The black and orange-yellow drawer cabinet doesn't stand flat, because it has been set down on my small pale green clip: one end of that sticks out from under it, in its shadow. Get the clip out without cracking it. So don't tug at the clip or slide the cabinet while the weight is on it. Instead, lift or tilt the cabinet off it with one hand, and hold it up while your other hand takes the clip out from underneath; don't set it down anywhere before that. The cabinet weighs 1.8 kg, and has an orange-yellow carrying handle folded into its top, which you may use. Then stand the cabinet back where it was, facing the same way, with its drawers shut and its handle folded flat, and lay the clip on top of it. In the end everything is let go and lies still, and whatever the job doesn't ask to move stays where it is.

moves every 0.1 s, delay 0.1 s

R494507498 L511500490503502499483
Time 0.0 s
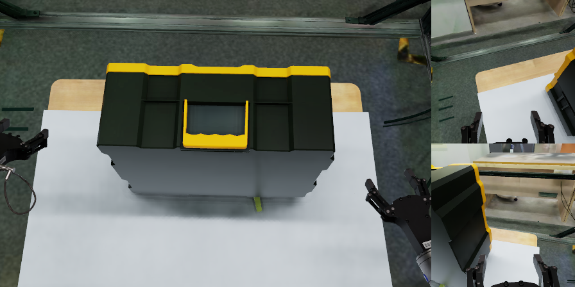C568 R583686310473527593596503527070e575664172 L418688333521559578597499474071e420677206

R488513496499501500500 L523501480506504497483
R485519495 L528503474506504496489
R490511497 L515503483503502498500
R491512496498500500493e502496495 L516503484503503498485
R488515495498501499493e502494494 L523502480506504497485
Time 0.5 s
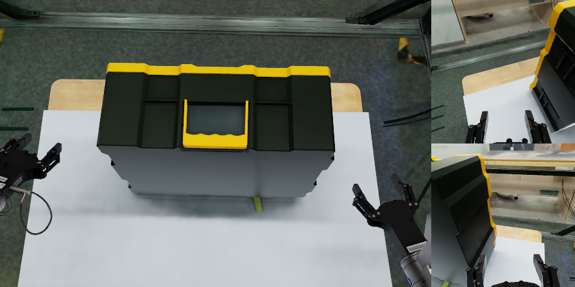C568 R579691309474527593597503526070e572664171 L427688326528552581595498468051e427677195

R484518494498500499494 L529505475506505496491
R489512496 L517505483503503498500
R490512496499500501494 L518506484502504498487
R488515496499501500494 L526505482504506498487
R485519495e502496496 L531508478504507497492e502485472
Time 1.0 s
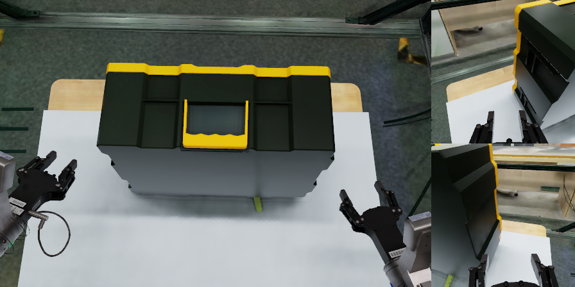C568 R573698307475529592597502525062e571662169 L439689317536543583592498461032e433674184

R490511496e508495497 L519505485502504498500e495489481
R489512495498499500494 L519507485502505499489
R488515496498500499494 L527505483504507498489
R485518495497501500495 L532509479503508497493
R490511496 L519507487501504498500e494491488
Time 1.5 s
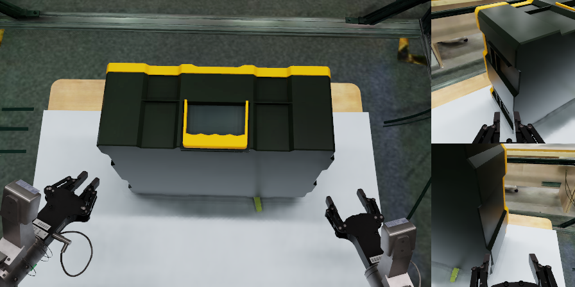C568 R567704305477532592597501524057e571661168 L452691309547535581587498451018e434669174

R490511496498501500491e505497498 L520504489502503498492e492492491
R488516496498502499491e506498499 L530501488504505498492
R483519494497501499494 L537503485503506497495
R489512496 L522502491501504498500
R490511497498501500489 L522498495502503498500e495497498
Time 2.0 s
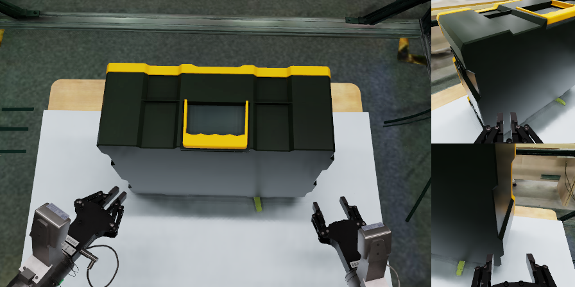C568 R562711304480535592598501521049e571661167 L464692304554529579583498444010e434665169

R489515497497503500489e501500501 L529494497504502498500e496498498
R485518496496503500492e501501501 L537493494504503498500
R488511497 L524495496502502499500
R489510498498501500494 L523491499502501498500
R487513499498502499494 L528487502503501498500e499503504
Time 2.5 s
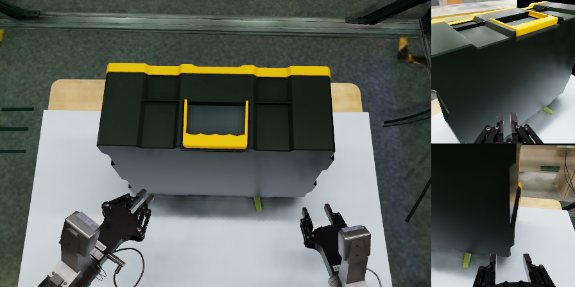C568 R557717302483539590598501518040e570661167 L476690302558524578581499441010e434664169

R483516498497502500495e501504504 L535483503504501497500e498505506
R489510499e508502504 L523489501502501499500
R488510499498500500500 L523489502502501498495
R486513498498501499500 L527485505503500498495
R483514498498501499500 L531483505504500497500e502508510
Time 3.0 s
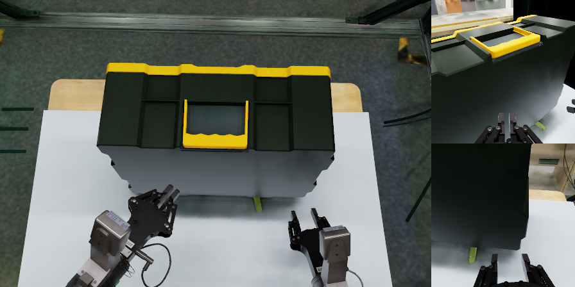C568 R551723301487543589599501515035e570663169 L490684304558518579581499441004e435666171

R488509499e504503504 L521489503502500498500e494506509
R491507499499501500495e508503505 L519492502502501499500
R491508499499500500495 L517492502
R491508499 L517492502502500499500
R494506500499500500500 L513493502e495505509
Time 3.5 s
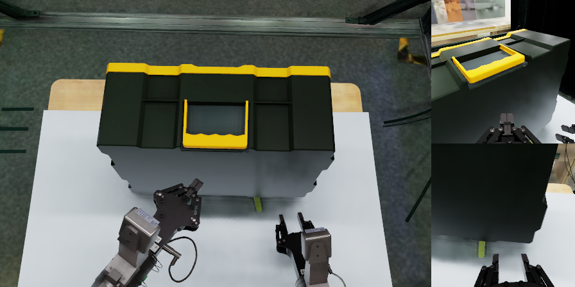C568 R546728300488545588599500513032e570664170 L500678306558514580581500441000e436669174

R494505500 L511494502e491505510
R495503500e507502504 L510496501501501500500
R496503500499501500500e509502504 L508496501
R496503500 L506497501
R495503500 L506497501501500499500
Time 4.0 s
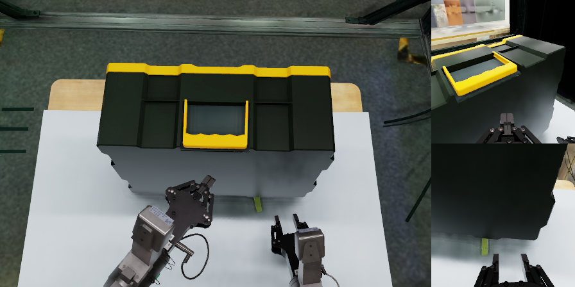C568 R544730300489546588599500512032e571665172 L505676306559512580581500441000e435671177

R496503499 L506497502e494503507
R497502500 L505498501e491503508
L504499500
Re505501502
Re505500502
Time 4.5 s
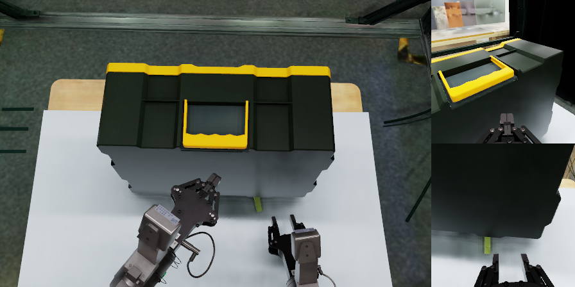C568 R543731300489547588599501512032e571665172 L507675307559511580581500441000e434672179

hold
hold
hold
R496503503 L500499511
R491505506 L501498522
R489505509500499500500 L502494525
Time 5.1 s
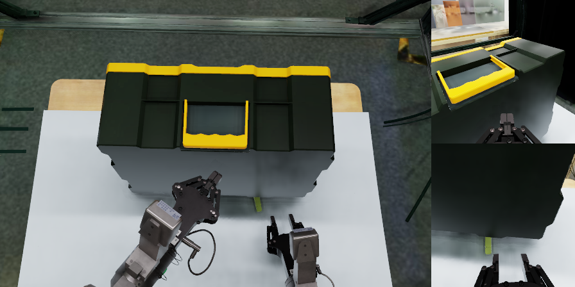C568 R542732300489547588599500512032e571666173 L508675309559511580580499441000e434673182

R488505509 L503493521
R489505509 L505493517e499509522
R488506509500499500500e501508512 L507493517e497508523
R493503506e505505509 L506495510
R494502505 L504495508
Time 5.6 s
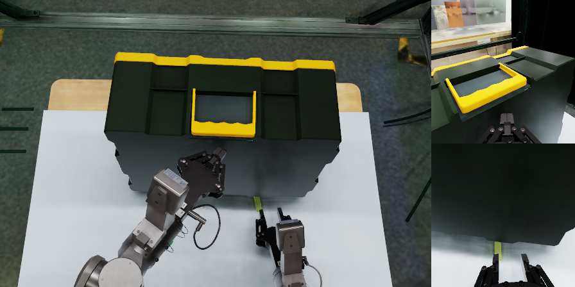C568 R536735305488547588599500513032e570670178 L510673318559511580581500441000e436678192

R493504505 L504495509
R492504505 L504494510e497504515
R495502503 L502496507e493502513
R496501503e505502505 L501497506
R496502503e506503506 L500497506
